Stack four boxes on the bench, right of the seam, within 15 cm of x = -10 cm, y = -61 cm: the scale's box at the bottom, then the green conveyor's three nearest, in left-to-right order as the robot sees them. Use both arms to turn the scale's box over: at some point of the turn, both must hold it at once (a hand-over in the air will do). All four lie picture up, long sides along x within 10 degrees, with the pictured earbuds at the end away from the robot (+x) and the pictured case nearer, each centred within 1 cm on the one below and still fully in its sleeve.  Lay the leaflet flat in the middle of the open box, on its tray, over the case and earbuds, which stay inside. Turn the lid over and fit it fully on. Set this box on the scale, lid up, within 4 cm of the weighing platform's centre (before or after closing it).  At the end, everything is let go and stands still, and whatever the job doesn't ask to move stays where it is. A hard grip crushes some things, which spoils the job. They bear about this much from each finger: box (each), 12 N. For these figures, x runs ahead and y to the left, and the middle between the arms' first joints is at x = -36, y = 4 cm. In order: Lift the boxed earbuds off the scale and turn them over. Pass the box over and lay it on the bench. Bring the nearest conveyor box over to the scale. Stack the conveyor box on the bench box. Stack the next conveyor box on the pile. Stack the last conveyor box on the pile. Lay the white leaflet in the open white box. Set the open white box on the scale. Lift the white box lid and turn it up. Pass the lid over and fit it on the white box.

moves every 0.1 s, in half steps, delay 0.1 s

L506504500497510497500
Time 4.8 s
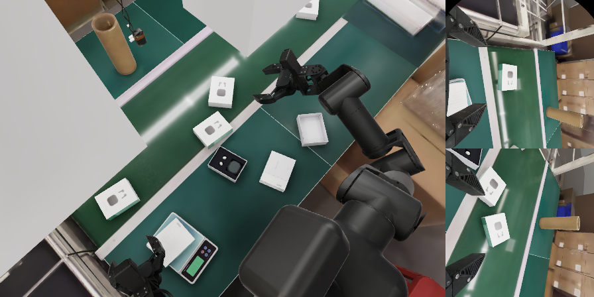C571 R525726392425559529536500593108e618698304 L430724254449558563579503561108e499712154

L511508499493520496500
L511514497486536495500
L517520496483548492500e375432433
L514524491478554494500e354396420
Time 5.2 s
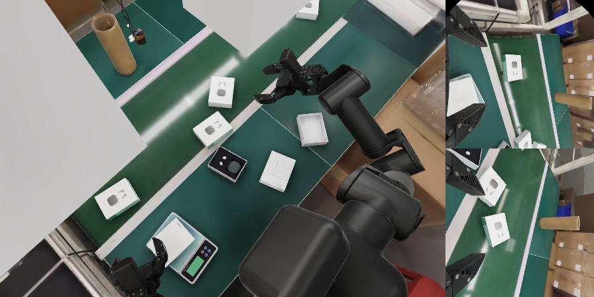C571 R525726392425559529536500593108e618698304 L435726255466564569590502543108e488707150

L516532488473558494500
L523538489471560496500
L522536493473560500500e376366488
L526542492472560501500e387372512
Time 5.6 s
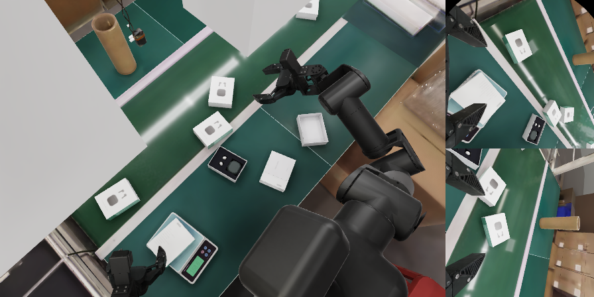C571 R525726392425559529536500593108e618698304 L440732254498576564600502502108e461685139

L523544489472560504500
L522544490474560508500
L524542494475562510500
L527540500478558510500
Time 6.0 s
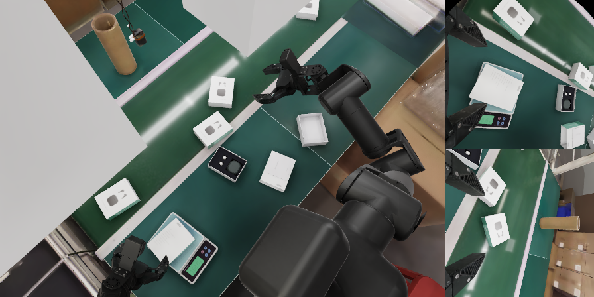C571 R525726392425559529536500593108e618698304 L445741252519588544591502458108e445670145

L526538501482554511500
L521530500488540508500
L514524499490528505500
L506512500494514503500
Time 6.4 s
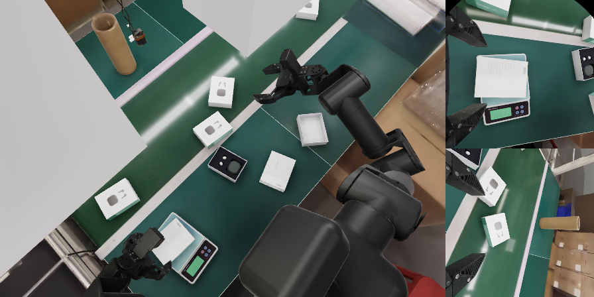C571 R525726392425559529536500593108e618698304 L449748251525593526572500430108e440673154

L501504501
hold
hold
hold
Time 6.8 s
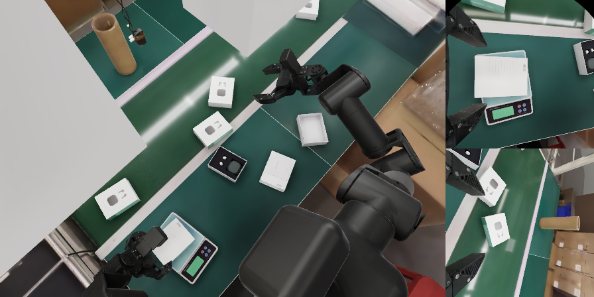C571 R525726392425559529536500593108e618698304 L450748251525594523569500427108e440674156

L510518507
L522536512
L525538509
L516532503
L507526504
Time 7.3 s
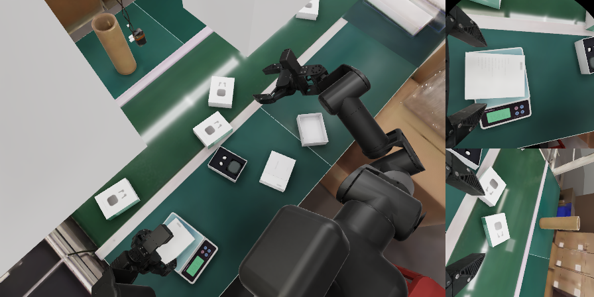C571 R525726392425559529536500593108e618698304 L453754253525594524569500428108e441678158

L507522504
L507520504
L507520504
L509524502
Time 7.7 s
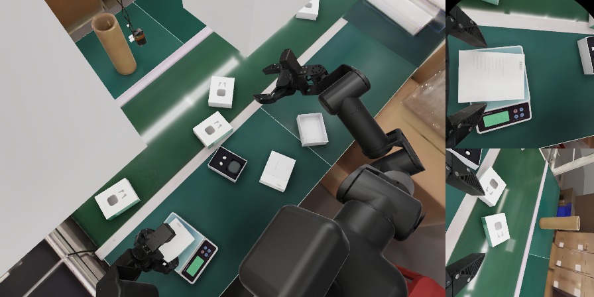C571 R525726392425559529536500593108e618698304 L454758254525594523569500428108e441680159

L507524504
L507520501500500500495
L504514501500500500495
L503508500500500500495
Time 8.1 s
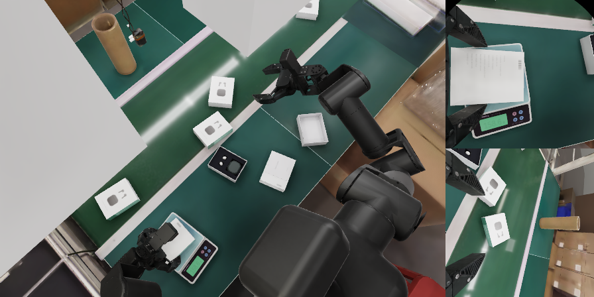C571 R525726392425559529536500593108e618698304 L454762255524594524569500428107e442682160

L503502500500500500494
L503502500500500500494
L503502500500500500494
L503500500500500500494
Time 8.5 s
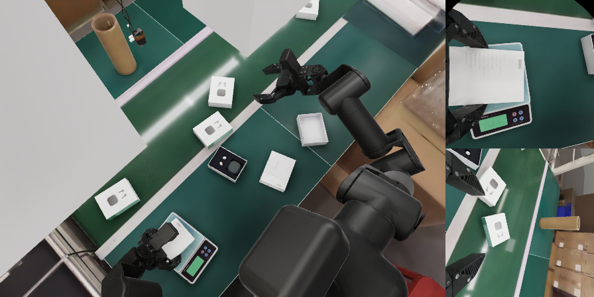C571 R525726392425559529536500593108e618698304 L455762255524594523569500428100e442682160

L500500500500500500495
hold
hold
R496496486492502500500 L501480501499498499495
R491492471483504501500 L503462503497496497507
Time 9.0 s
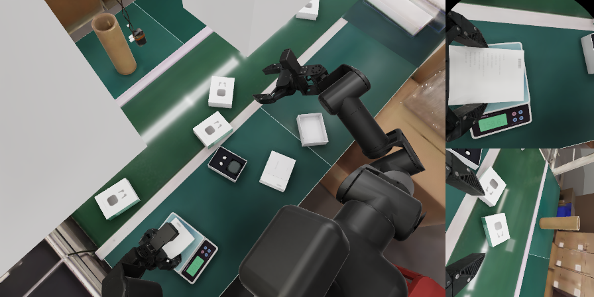C571 R525726392425560529536501593108e618699304 L455762255525594523569499428098e442682161

R483480453475504501500 L512438516494488492500
R480474436466506502500 L520426526489478485500
R475470426461508505500 L536426543484468472500
R472470421458508508500 L544436550480458466500
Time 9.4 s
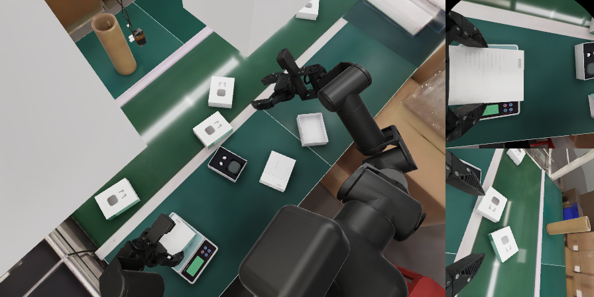C571 R523725380426565517540522589108e614699307 L459751257531593518577487438098e440684167

R470472419457506509500 L547444556479454460500
R479478422455504508500 L548444554482450457500
R492488447466504505500e528464523 L520468537490468478500
R489490431459504506500e521478513 L530456541487458467500e464444537
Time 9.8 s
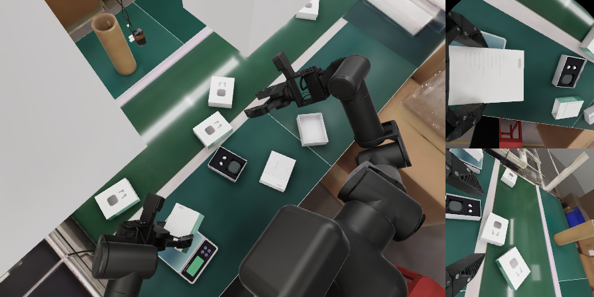C571 R517721365423564503540545580108e612698311 L468744265548586517584461462098e439687182

R486494420452504508500 L548440554485444451500e479470535
R480504409450502511500 L565430569487432437500e495494517
R478510411451500512500e546478485 L572420581490422427500e504506490
R481516408453498514500e550478480 L573420590494416420500
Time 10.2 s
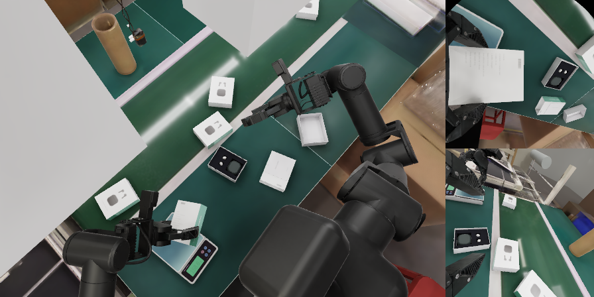C571 R513718349418555485536571560108e615696311 L475742270559577523581445480098e437684184

R486524404455496511500 L567428590496412415500e532534432
R481524402456494517500 L558444582501414418500e548544408
R477520406456496519500 L549472563505426429500e564552402
R477520406457496521500e505520459 L557492538513446444500
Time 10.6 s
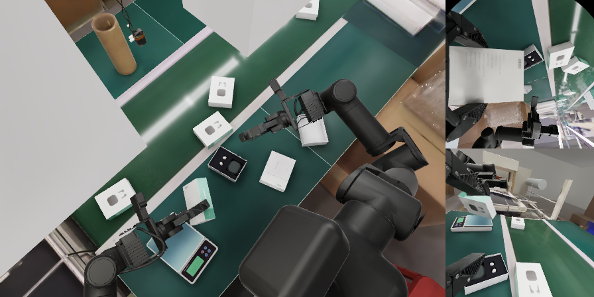C571 R508720330413537468525590536108e620697305 L486729286568544559547413511098e443690173

R478520408460494523500e506518460 L560486538522452452500
R483530412466494520500 L554488535522454458500
R482526419467494522500 L554490533523458462500
R484518437474496520500e490518472 L542492525521468471500
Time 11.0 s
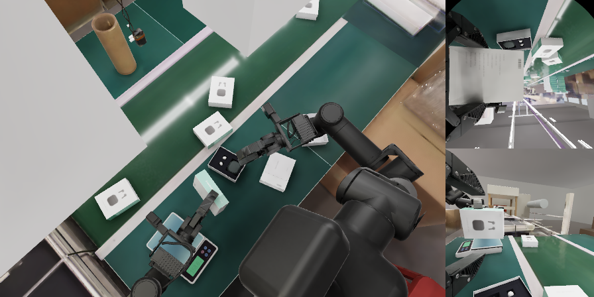C571 R504724313410512458508599511108e619702296 L496727295551514585514401508098e459700160

R486514458482498514500e501502490 L533494517516478477500
R497514476492498503500 L516496509508488488500
R498506490 L509498502
L500496500
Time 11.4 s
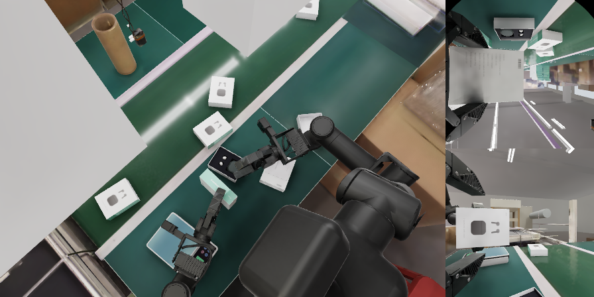C571 R502726306410501455500600501108e618704293 L501727298540500592501400500098e471707158

L501494501
L500494500
L499494501
L499494501
L499496501
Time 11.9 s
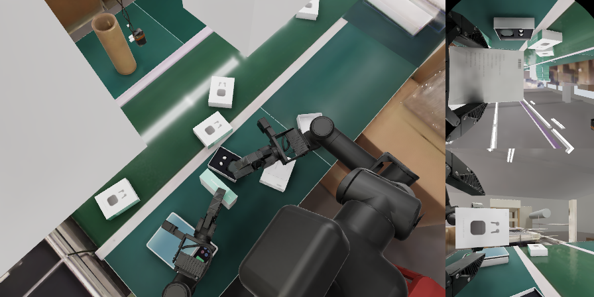C571 R502726306410500456500600500108e617705293 L501727298540500592500400500098e471707158

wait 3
R484502488
R468504476500498500500
R459498468
R457496473e485508505
R465496479e489504506
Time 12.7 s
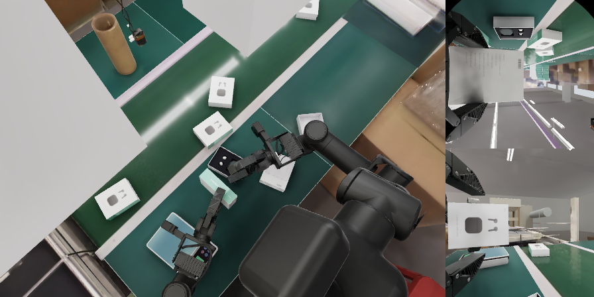C571 R496727302411501455501600500108e615707292 L501727298540500592500400500098e471707158

R474498482
R478496488
R478496488
R480496490
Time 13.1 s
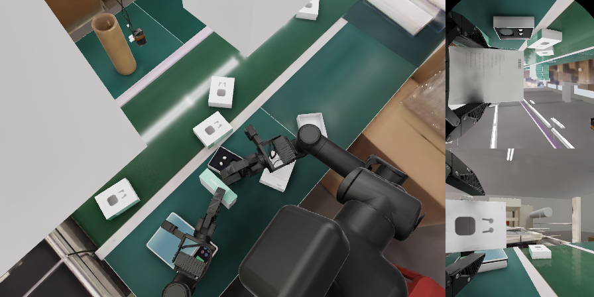C571 R490727299411501455501600500108e613708292 L501727298540500592500400500098e471707158

R482496490
R481496488
R478496488
R482496490500498503495
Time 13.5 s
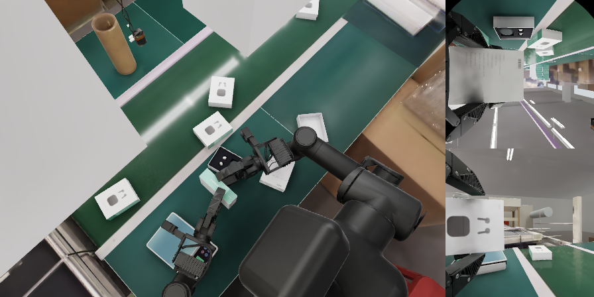C571 R487727297411501455501600500108e611709291 L501727298540500592500400500098e471707158

R488496495500498503495
R496500499500500500495
R499500499500500500494
R499498499500500500494
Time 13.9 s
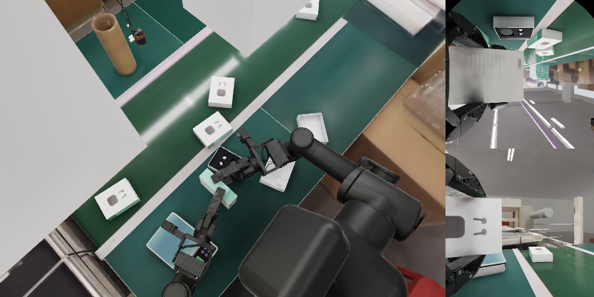C571 R485727296411500455500600500103e609710291 L501727298540500592500400500098e471707158

R500498500500500500494
R501498499500500500494
R501500499
hold
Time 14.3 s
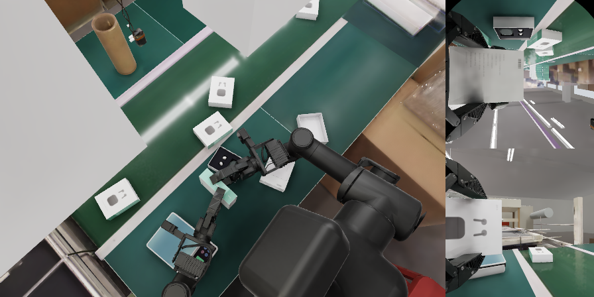C571 R485727296411500455500600500098e609710291 L501727298540500592500400500098e471707158

hold
R500500500500500500507 L501500499500500500514
L501500499500500500510
L500500500500500500509
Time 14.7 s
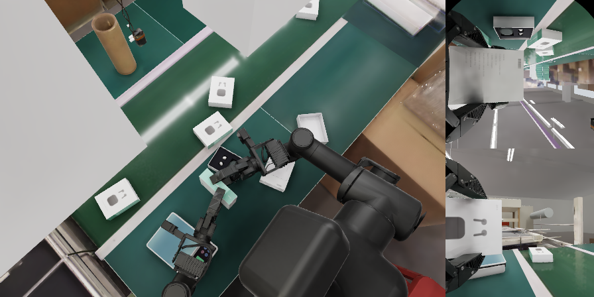C571 R485727296411500455500600500098e609710291 L501726298540500592500400499101e471707158

hold
hold
hold
hold
